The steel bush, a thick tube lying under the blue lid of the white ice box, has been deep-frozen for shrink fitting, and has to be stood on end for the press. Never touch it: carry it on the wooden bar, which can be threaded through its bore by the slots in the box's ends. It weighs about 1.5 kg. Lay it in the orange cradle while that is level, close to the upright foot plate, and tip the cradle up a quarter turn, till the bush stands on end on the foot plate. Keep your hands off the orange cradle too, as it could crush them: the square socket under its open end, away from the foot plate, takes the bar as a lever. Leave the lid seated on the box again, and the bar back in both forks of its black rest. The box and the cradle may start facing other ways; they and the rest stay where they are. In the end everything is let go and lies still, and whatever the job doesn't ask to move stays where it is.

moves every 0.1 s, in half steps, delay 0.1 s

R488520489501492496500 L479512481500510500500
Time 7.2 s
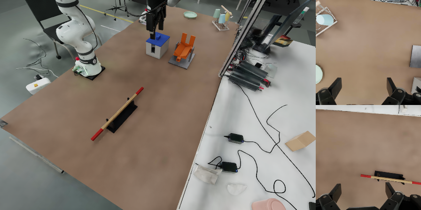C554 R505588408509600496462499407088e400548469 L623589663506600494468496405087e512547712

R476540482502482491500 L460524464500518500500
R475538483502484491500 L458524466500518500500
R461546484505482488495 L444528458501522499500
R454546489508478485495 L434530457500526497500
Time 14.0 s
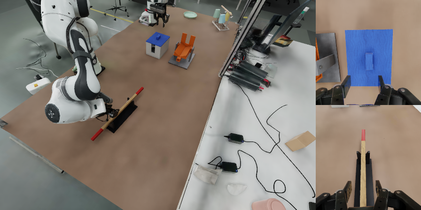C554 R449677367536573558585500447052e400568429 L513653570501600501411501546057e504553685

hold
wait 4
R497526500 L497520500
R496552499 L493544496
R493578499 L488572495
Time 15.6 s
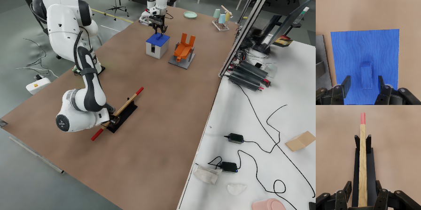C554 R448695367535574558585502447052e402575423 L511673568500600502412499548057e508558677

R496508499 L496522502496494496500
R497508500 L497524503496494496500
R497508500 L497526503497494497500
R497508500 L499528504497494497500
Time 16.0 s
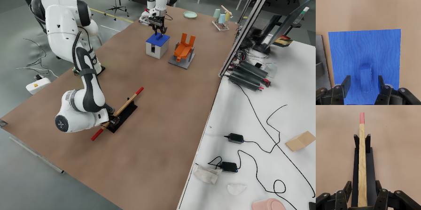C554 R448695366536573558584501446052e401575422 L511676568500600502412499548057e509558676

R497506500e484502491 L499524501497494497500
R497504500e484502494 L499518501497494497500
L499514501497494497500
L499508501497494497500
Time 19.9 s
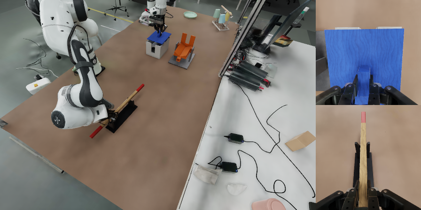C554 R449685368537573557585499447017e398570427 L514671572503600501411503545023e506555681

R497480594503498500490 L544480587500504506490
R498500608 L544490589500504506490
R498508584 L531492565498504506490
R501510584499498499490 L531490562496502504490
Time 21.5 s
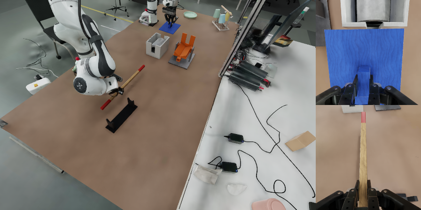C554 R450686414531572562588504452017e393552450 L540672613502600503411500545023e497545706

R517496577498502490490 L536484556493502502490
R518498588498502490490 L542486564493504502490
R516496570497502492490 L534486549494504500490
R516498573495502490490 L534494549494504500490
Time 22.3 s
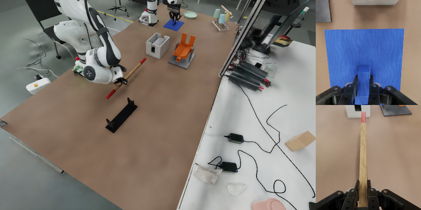C554 R452688438530572563589504454017e391548462 L551674632501600503410500544023e493544714

R516498576497502492490 L515546510494504500490
R518500585497502492490 L509566502494504500490
R515498567497502492490 L508558497
R518504570497502492490 L512570492
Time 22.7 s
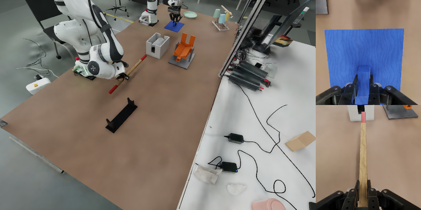C554 R453690450529571564589504454017e390546467 L553681637502600501410501544023e494544713

R523508571495504490490 L515580486
R528516581497502492490 L517592483
R522512562497502492490 L516576485
R525518559495502493490 L515574484
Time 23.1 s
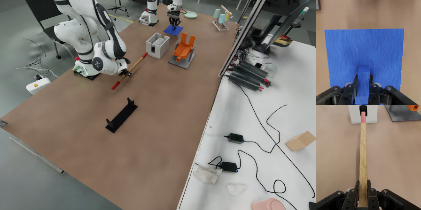C554 R455692461530571563589503454017e391546471 L552691638501600500411501545023e500545708

R529522552497502492490 L515568484
R531524552497502492490 L516562482
R530526548498502493490 L516556482
R526524537 L516544482
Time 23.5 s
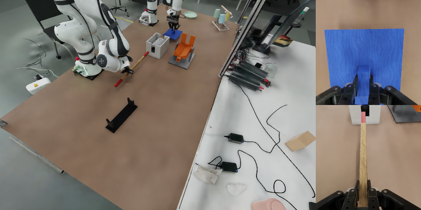C554 R458695470530572563589502455017e392546473 L552701638501600501411501546023e508548701

R524524527 L516536482
R524524521 L517528481
R524522518 L517524481
R524520516 L517522481
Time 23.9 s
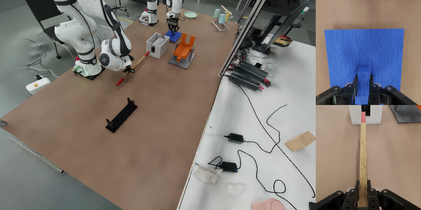C554 R460698474530572562589502455017e394546473 L552706638501600501411500546023e511549698

R524518516 L517522481
R526518515 L517522481
R528518514 L516522479
R528516511 L516520479
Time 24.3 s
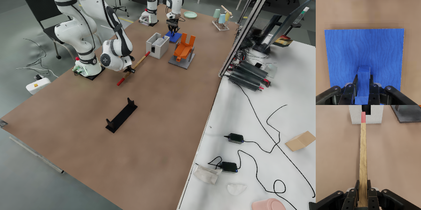C554 R460700477530572562589502455017e396547472 L552708638501600501411500546023e513550696

R526512507 L516516479
R526508504500502494490 L516512479
R524506500500502494490 L516508479
R524504500500502494490 L516508479
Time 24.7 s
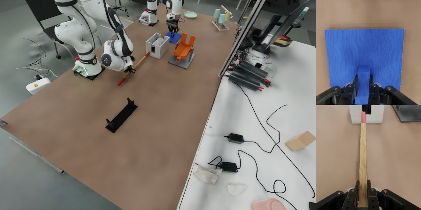C554 R460701478530572562589502455017e397547471 L552709638501600501411500546023e514551695

R524504500501504493490 L513508482
R523504501502504494490 L508508488
R518506500 L504506496
R511506499
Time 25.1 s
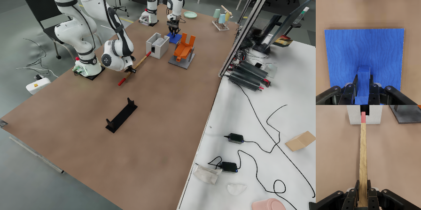C554 R462701478532572562589500454017e398548470 L554711635501600500411501546023e516552694

R507504498
L500496503
L500496503
L500496503
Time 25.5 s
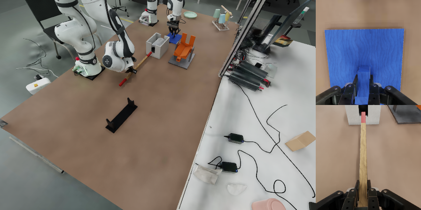C554 R464702478533571562589500454017e400548469 L554711635501600501411501546023e517552693

R499496499 L500496503
R499496499 L499496501
R499496499 L499496501
R499496499 L497496500
R499496499 L497496500
R499496499 L497496500
R499496499 L497496500
R499496499 L497496500
R499496499 L497496500
R497496500 L499496501
R497496500 L499496501
R499496501 L499496501
R497498503 L500496503
R497498503 L500498503
R496500504 L499498504
R497500503 L499500504
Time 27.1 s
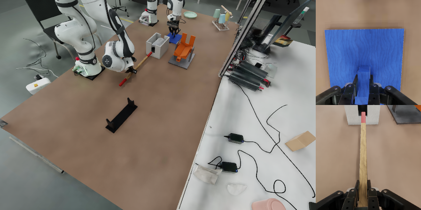C554 R464702478533571562588500453017e399548469 L554710635501600500411501546023e516552693

R497500503 L499500504
hold
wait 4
R503502505
R506504508
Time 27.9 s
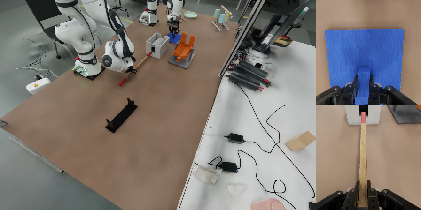C554 R463702478533571562588500453017e399548469 L554710636501600500411501546023e516552694

R509506514
R509508516
R509512516
R509514516
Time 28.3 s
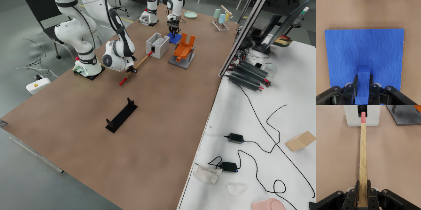C554 R465701480534570563588500453017e400548470 L554710636501600500411501546023e516552694

R511518515
R511520515
R511524518
R511524515
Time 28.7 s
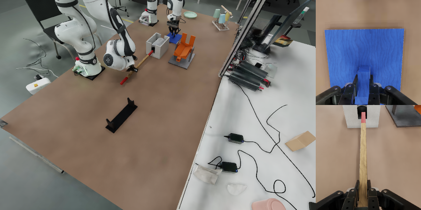C554 R466701482534570562588499452017e400548470 L554710636501600500411501546023e516552694

R509524516
R511524518
R512522519
R512522519
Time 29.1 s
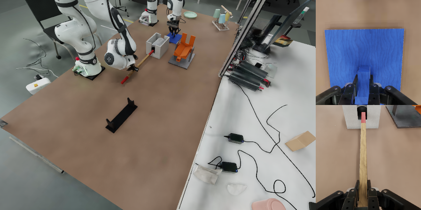C554 R467701484534570562588499452017e400548471 L554710636501600500411501546023e516552694

R514522520
R515522519
R517522520
R517522520
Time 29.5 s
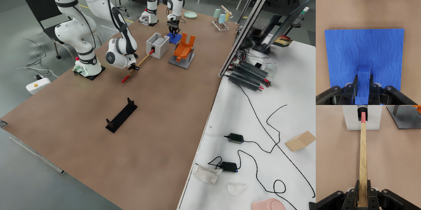C554 R468701487534570562588499453017e401548472 L554710636501600500411501546023e516552694

R517522520
R520522520
R520522520
R520520520
